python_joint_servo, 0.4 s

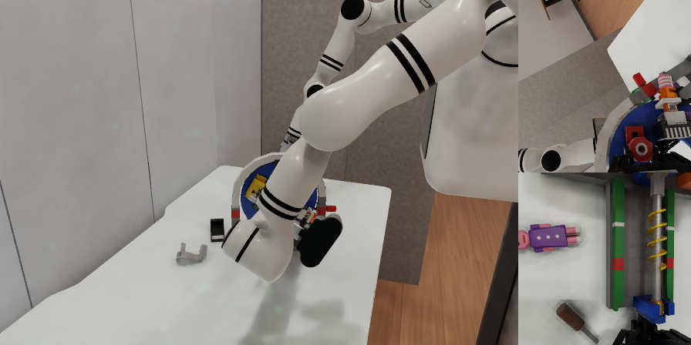R joints 77 86 -26 62 -35 6 261, 433 -202 18, 31 14 -94, 86 39 34, 14. L joints -54 -108 57 -24 -89 -91 -89, 312 -10 168, 7 -99 -14, 45 15 -88, 26. Camera 117 763 515, 32 -88 -37, -94 -34 0
right.servo_j([1.341, 1.499, -0.458, 1.074, -0.615, 0.107, 4.554])
right.gripper.move(0.014)
left.servo_j([-0.947, -1.881, 1.000, -0.425, -1.558, -1.590, -1.561])
left.gripper.move(0.026)

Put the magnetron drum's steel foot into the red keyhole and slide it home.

right.gripper.move(0.000)
left.servo_j([-0.948, -1.894, 0.998, -0.474, -1.561, -1.579, -1.510])
left.gripper.move(0.000)
